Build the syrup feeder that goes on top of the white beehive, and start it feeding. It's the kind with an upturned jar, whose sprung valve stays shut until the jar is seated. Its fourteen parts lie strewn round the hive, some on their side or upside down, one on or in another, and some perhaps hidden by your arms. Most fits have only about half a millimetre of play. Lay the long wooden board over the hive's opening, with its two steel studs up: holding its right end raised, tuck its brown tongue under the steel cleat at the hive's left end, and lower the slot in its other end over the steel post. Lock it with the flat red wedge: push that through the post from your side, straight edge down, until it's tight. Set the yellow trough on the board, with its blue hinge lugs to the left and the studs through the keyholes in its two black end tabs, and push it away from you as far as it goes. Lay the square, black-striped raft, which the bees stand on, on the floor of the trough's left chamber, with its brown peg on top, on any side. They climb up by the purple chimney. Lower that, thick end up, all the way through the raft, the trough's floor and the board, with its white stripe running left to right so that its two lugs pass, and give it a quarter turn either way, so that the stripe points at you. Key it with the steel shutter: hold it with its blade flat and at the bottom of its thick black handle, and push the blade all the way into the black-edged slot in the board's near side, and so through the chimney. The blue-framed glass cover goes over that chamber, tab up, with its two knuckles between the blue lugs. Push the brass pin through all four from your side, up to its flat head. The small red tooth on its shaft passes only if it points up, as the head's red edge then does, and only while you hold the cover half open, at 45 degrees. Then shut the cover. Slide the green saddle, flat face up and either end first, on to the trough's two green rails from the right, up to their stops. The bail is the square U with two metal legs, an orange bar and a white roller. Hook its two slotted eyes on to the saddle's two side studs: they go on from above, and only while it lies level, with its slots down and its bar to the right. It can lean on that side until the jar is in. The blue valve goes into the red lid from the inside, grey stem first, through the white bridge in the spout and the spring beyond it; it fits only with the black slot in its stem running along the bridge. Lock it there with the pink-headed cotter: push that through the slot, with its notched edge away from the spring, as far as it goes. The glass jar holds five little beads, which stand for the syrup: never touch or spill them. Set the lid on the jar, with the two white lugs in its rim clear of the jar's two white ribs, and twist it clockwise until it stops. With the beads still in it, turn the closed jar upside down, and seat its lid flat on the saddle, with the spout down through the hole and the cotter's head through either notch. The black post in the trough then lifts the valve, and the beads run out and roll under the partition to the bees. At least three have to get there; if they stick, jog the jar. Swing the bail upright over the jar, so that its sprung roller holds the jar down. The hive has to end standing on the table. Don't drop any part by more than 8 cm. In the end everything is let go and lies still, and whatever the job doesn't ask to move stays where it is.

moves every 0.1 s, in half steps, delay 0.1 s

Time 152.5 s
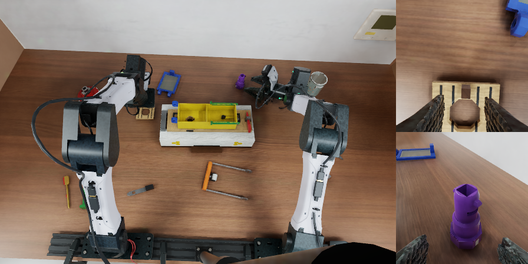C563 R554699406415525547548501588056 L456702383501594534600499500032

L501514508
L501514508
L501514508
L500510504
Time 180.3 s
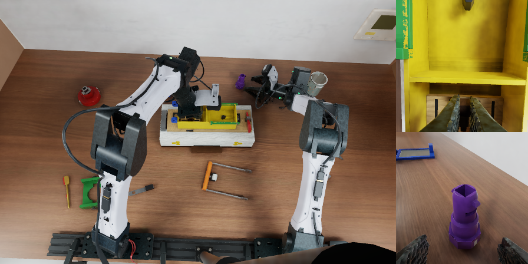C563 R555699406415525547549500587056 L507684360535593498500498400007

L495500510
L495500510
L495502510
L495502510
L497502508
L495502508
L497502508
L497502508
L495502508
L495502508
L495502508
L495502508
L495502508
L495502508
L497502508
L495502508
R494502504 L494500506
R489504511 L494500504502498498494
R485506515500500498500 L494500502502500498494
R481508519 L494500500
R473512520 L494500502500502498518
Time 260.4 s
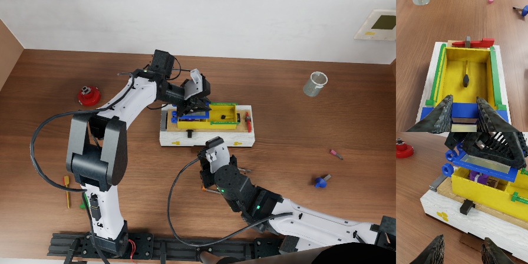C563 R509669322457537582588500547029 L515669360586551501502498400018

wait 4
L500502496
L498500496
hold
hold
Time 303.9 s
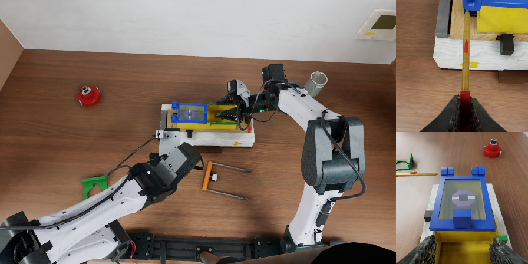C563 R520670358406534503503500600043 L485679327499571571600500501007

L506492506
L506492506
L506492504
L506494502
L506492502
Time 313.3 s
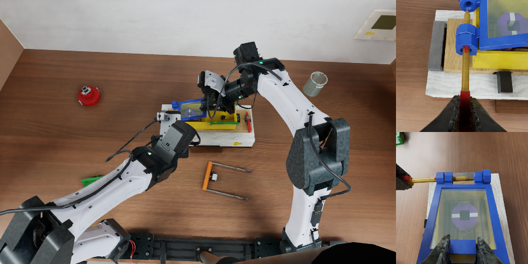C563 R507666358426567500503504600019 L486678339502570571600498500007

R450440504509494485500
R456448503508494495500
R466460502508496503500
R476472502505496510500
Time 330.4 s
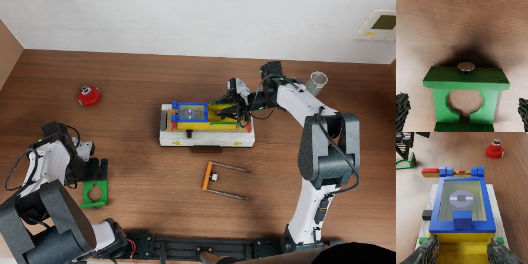C563 R519671359406534500500500600039 L422699309500600500599500515089

L502514502
L502506502
L502502500
hold
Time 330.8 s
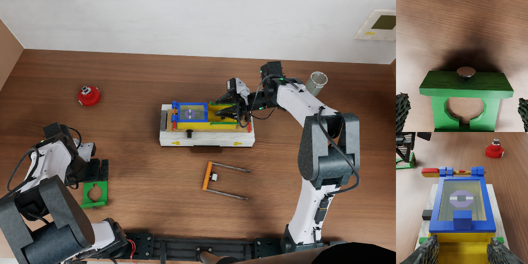C563 R519671359406534500500500600039 L422701309500600500599500515089

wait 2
L502502500
L502504500
L502504500
L502506502
L502506502
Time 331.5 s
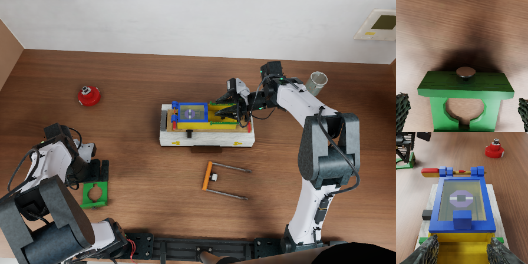C563 R519671359406534500500500600039 L422701309500600500599500515089

L502508500
L502510500
L502514500
L502518500
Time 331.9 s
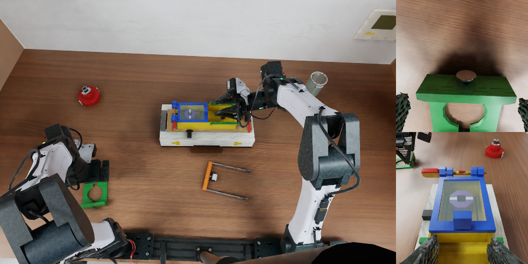C563 R519671359406534500500500600039 L422703309500600500599500515089

L502520500
L502518498
L502518498
L502512498
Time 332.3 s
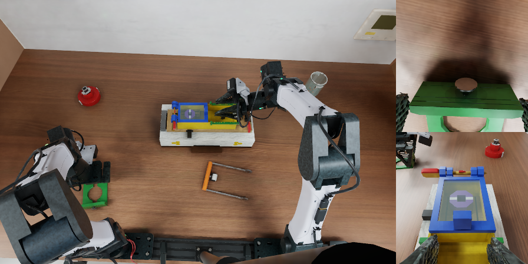C563 R519671359406534500500500600039 L422706309500600500599500515089

L502514498
L500514500
L502512500
L502508498
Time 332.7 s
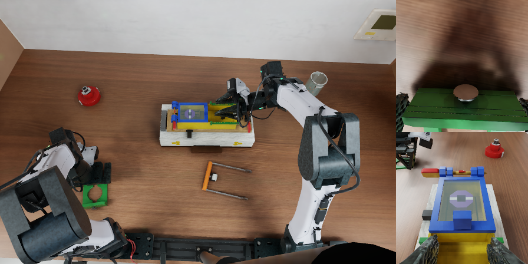C563 R519671359406534500500500600039 L422708309500600500599500515089

hold
hold
hold
L500500500500500500460
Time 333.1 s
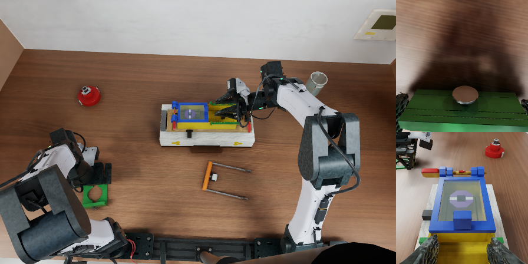C563 R519671359406534500500500600039 L422708309500600500599500515089

L500500500500500500460
L500500500500500500460
L500500500500500500460
L500500500500500500460
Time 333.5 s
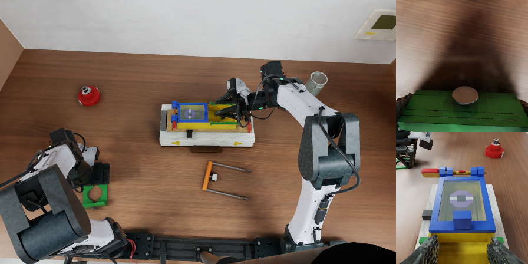C563 R519671359406534500500500600039 L422708309500600500599500515076

L502478500
L502456500
L500434504
L490414525510500505490
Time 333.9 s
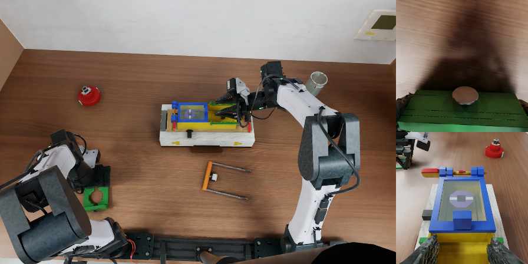C563 R519671359406534500500500600039 L424707305503600494599498515076

L483430535515500507490
L484452533515500507490
L490472523510502505490
L492474523510502505490
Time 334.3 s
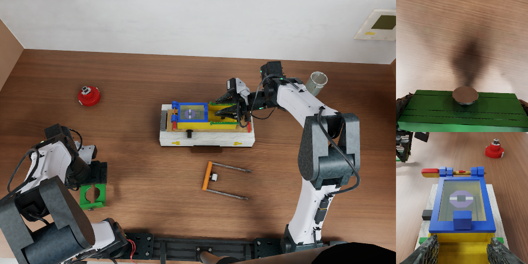C563 R519671359406534500500500600039 L423701307502600496599498515076

L492474523510502505490
L491474521508502503490
L491478519508500503490
L495486512506500504490
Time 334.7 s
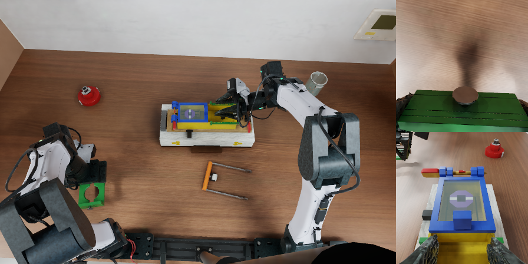C563 R519671359406534500500500600039 L422699308501600497599499515076

L498494506
L500496504
hold
hold
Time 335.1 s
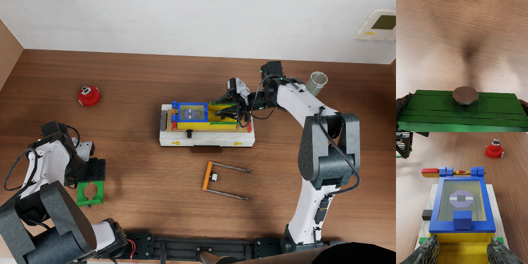C563 R519671359406534500500500600039 L422697309500600499599500515076

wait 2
R502486474488502503507 L523488506501502488490
R504472446478506506507 L545476511504504478490
R504464423471508510500 L561468518508504469490
R502478440473506510500 L547478517508502477490
R504484442467506510506 L553472518510502473490
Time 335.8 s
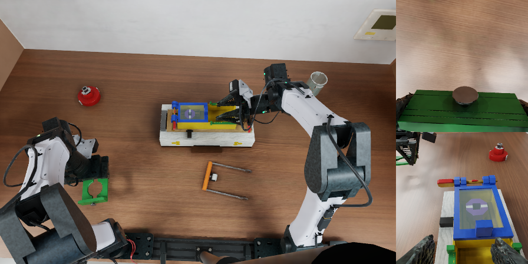C563 R520665352406533501502505600046 L427694310510600500599490514076

R505488433459508511506 L567466517510502465490
R505486433459508511500 L568464519510502465490
R505476435457508513506 L572462525513502463490
R507478435453510515506 L580460522513502459490
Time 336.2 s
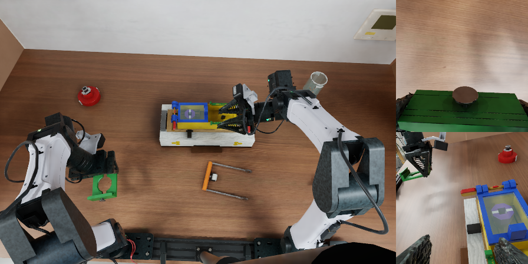C563 R520660343404529499505518598053 L436689312524597504596476511076

R508486441455508515500 L574462521511502461490
R508486445453510515507 L578458522511502459490
R508486447451510516507 L582454522511502457490
R508490449453508513500 L576458521509502459490
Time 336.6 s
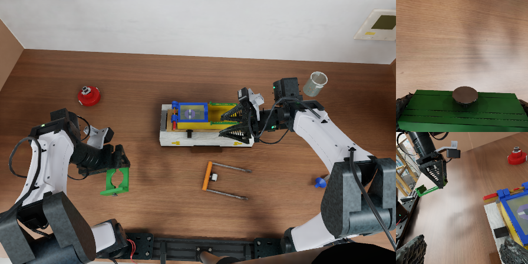C563 R521655334403524499508534594062 L447683315541591507591459508076

R509488453451508514506 L578454520511502459490
R509492455449508514506 L582452522511502455490
R509496459453508513500 L576454519509502459490
R509496461449508514507 L578450518509502457490
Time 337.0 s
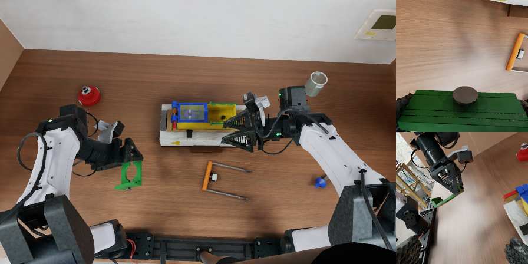C563 R522650327402518500509550586068 L458677318557582510582443503076

R509496461445510514507 L582448518509502453490
R510500465447508512500 L573450517509502457490
R510502465439508512506 L576446519509500455490
R510506469439508512506 L580444518509502453490
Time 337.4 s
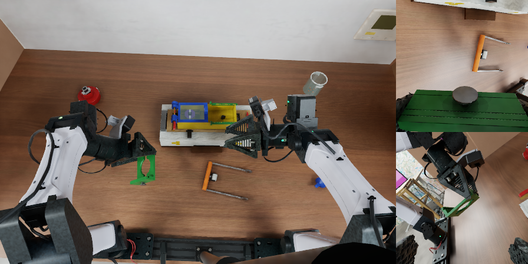C563 R523646323401512503510561578076 L469671320571570512570429499076

R510510471437508513500 L573448513505502456490
R508512475433506513507 L575450509501502454490
R511516479427508511507 L579448508501502452490
R509522481426506509500 L572456499497502454490
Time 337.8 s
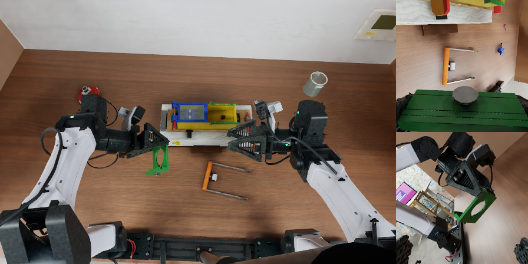C563 R524643319400506505508571570085 L480663326582555516556418489076

R509522487429508511500 L573462487489504453490
R510522493431510511500 L575466487484506451490
R510528495426510509500 L567472483479508455490
R510532505427510511500 L567474479473508456490
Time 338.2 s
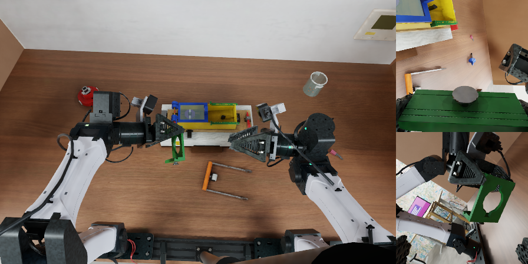C563 R525641317400501507505584554087 L492654330592534519538410477076

R509530513437512511500 L565478481473508460490
R510538521431512511500 L559486478465508462490
R507540520442510508500 L534508475458506477490
R497536520454510505500 L527520482457506483490
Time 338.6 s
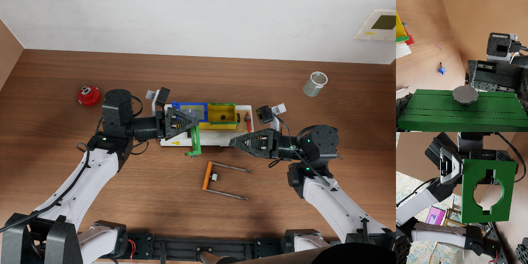C563 R526641317400498509502593536087 L503645331598513516517406469076

R489532519466510504500 L525522490469504484490
R485530519476510504500 L528522494473504486490
R483528517480508503500 L524534496469504490490
R485528515482506501500 L518534501473502494490
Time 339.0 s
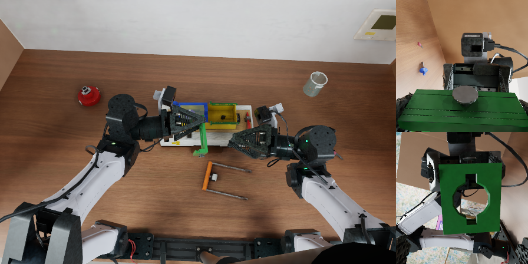C563 R525642318401498511501597525087 L508641330599503512506404473076

R487526515484506501500 L514534503478500496490
R487524515486506501500 L514532503480498495490
R487522515488506501500 L514532503482498495490
R487522517488506501500 L512534505482496495490
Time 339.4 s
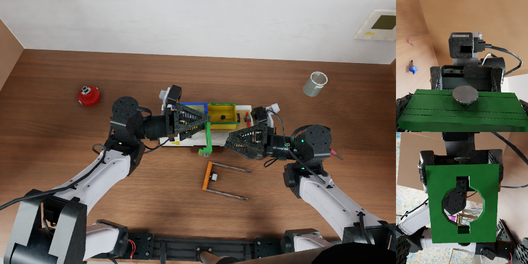C563 R523643318401498511500597522087 L510640330600499509501403475076

R489522517488506501500 L508536505482496499490
R493520517490506501500 L504540506482496501490
R495518514490506501500 L500538506486496501490
R497518512492506501500 L500536506488496503490
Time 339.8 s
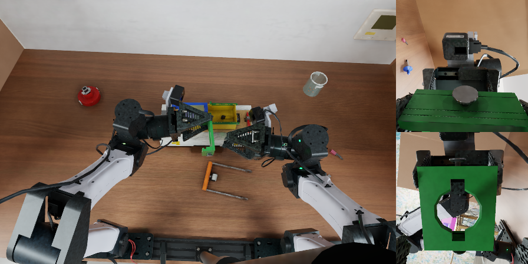C563 R522643319401498511500598521087 L512639330600496509498403478076

R495518512492506501500 L498538504488496503490
R497518512492506501500 L498536502490496503490
R497516510492504501500 L500530502492496503490
R498512506 L500516502
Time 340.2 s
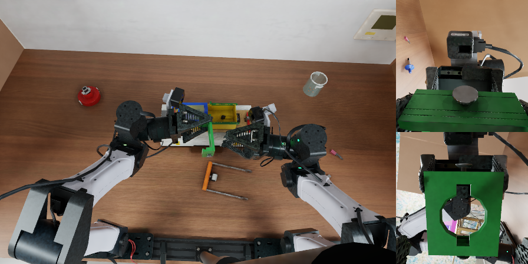C563 R521644320401498513500598519087 L512643330599497510499402482076

R500510500 L500506502
R500508498
R500508496
R500506498
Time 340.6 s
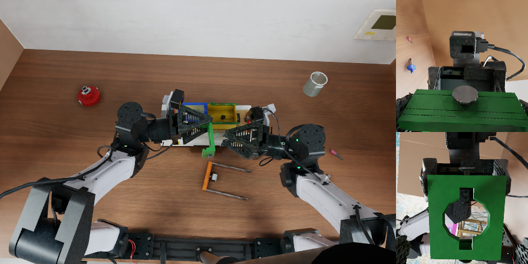C563 R521645321401498514500598517087 L512644331599498511499401483076

hold
hold
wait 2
R490500499
R484500501
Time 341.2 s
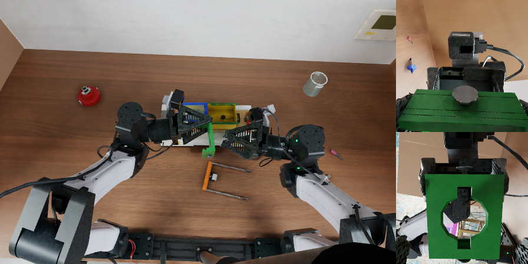C563 R521645320401498514500599517087 L512644331599498511500401483076

R480500503
R488500507
R489498509
R487496511
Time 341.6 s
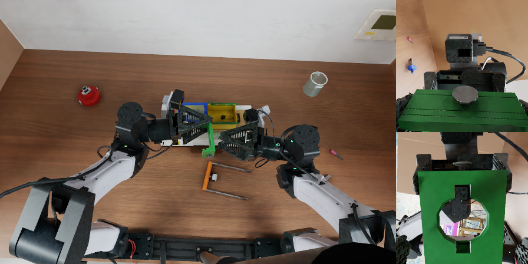C563 R518646320401498513500599515087 L512644331599498511500401483076

R485494511
R485492511
R489488511506504500500
R495488512508504499500
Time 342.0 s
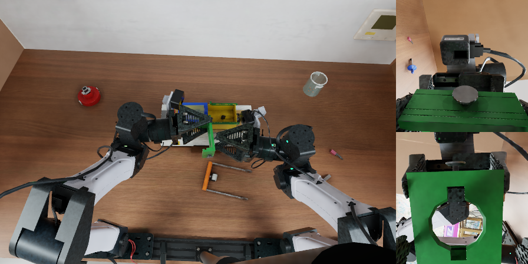C563 R516647320401498513500599514087 L512644331599498511500401483076

R497486512508504499500
R499484510508502501500
R499482508508502501500
R499484508508500501500
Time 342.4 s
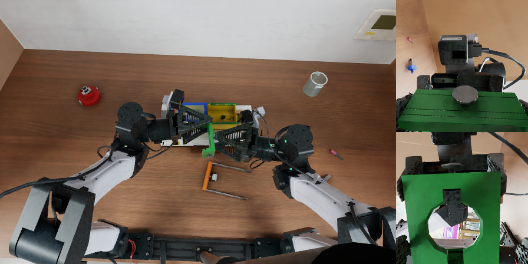C563 R516648320401499514501599513087 L512644331599498511500402483076

R499484508508500499500
R498488506506500500500
R500492502
R500496500
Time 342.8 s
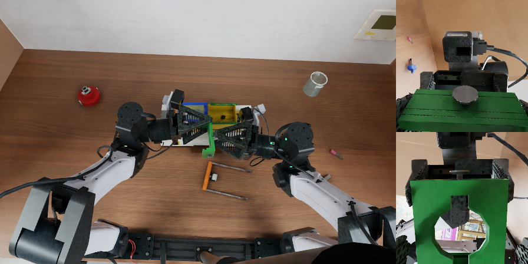C563 R515646321401498514501599516087 L512644331599498511500402483076

R500496500
R500496500
hold
hold
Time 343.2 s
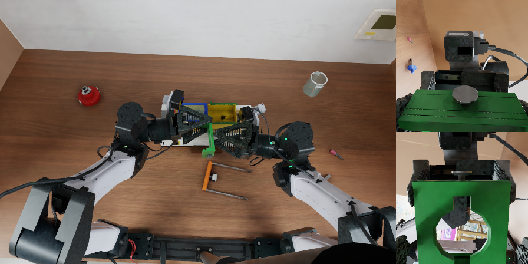C563 R515646321401498514501599517087 L512644331599498511500402483076

hold
R498498498
R496498500
R494498500
R494498500
R494498500
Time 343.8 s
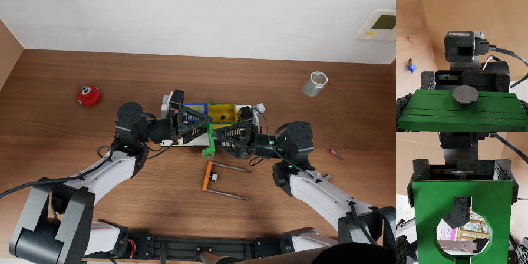C563 R515646321401498514501599517087 L512644331599498511500402483076

R494500502
R490498503
R486500503
R484502505
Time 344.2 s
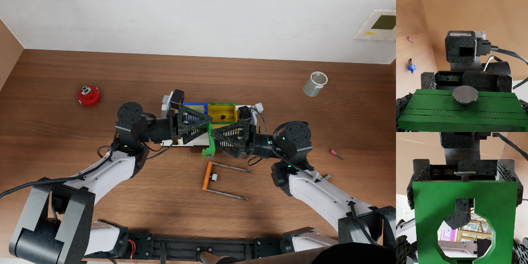C563 R513645321401498513501599517087 L512644331599498511500402483076

R482504507
R486506507
R492508507
R498508506
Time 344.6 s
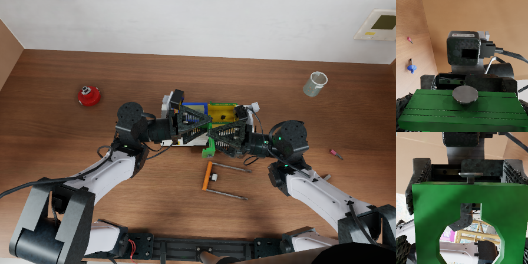C563 R511644321401498513500598518087 L512644331599498511500402483076

R498508506
R498508506
R498508504
R500506502
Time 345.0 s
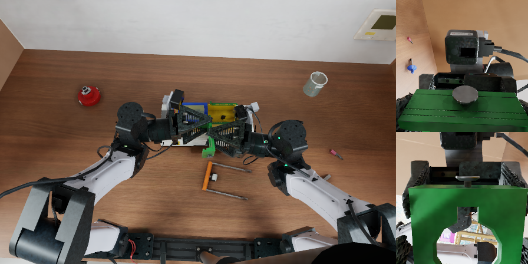C563 R511645322401498514501598517087 L512644331599498511500402483076

hold
hold
hold
R500500500500500500460
R500500500500500500460
